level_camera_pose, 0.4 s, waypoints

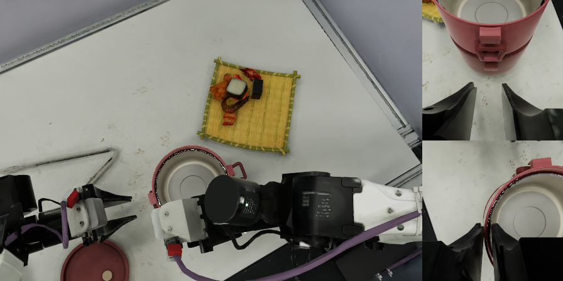R -15 597 17, -69 71 -13, -23 -4 97, 8. L -150 631 41, 88 34 32, 35 -2 -94, 29. Camera 775, 1 96 27, 100 -1 0
R496649254431571487477496597008 L463658260588534532535498406029

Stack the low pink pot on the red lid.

R496649254431571487478496597000 L475656265589534531534498406054
